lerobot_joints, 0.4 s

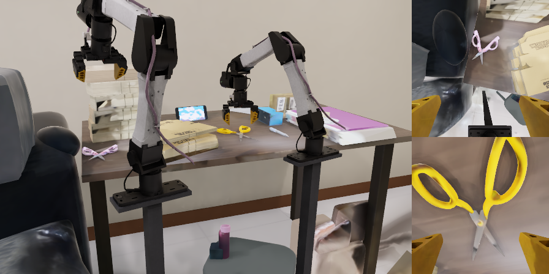R joints 10 114 87 -64 1 34, 365 -247 61, -1 0 -100, -41 -91 1, 94. L joints 14 76 97 -84 7 12, 270 356 303, 47 0 -88, 0 -100 0, 94. Camera -859 632 433, 83 -48 -28, -50 -86 -1
{"right_j1.pos": 9.8, "right_j2.pos": 114.3, "right_j3.pos": 87.3, "right_j4.pos": -64.1, "right_j5.pos": 0.5, "right_j6.pos": 33.9, "right_grip.pos": 100, "left_j1.pos": 13.9, "left_j2.pos": 76.1, "left_j3.pos": 96.7, "left_j4.pos": -83.8, "left_j5.pos": 7.1, "left_j6.pos": 12.2, "left_grip.pos": 100}

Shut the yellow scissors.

{"right_j1.pos": 9.9, "right_j2.pos": 114.9, "right_j3.pos": 83.5, "right_j4.pos": -59.8, "right_j5.pos": 0.4, "right_j6.pos": 34.0, "right_grip.pos": 73, "left_j1.pos": 13.9, "left_j2.pos": 76.1, "left_j3.pos": 96.7, "left_j4.pos": -83.8, "left_j5.pos": 7.1, "left_j6.pos": 12.2, "left_grip.pos": 100}
